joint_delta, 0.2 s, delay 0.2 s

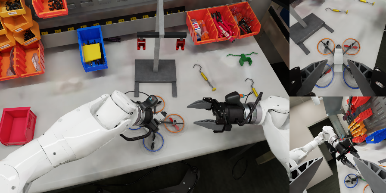R joints -95 -37 102 -104 68 36 72, 351 -137 211, 16 98 11, 88 -9 -46, 79. L joints -25 -47 19 -111 -108 51 4, 424 -14 93, 23 -44 -87, -88 -47 0, 53. Camera 85 87 916, 46 -10 -88, -22 -98 0

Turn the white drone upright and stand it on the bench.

L491471555505499447503499
